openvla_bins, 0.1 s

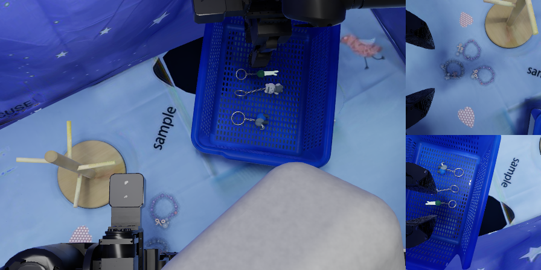R 90 -159 910, -11 21 97, -11 -97 19, 36. L -102 212 835, 0 16 99, 100 0 0, 65. Camera 1012, 0 -20 -98

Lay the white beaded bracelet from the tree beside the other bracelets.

128 128 128 128 128 128 99 128 128 128 128 128 128 183
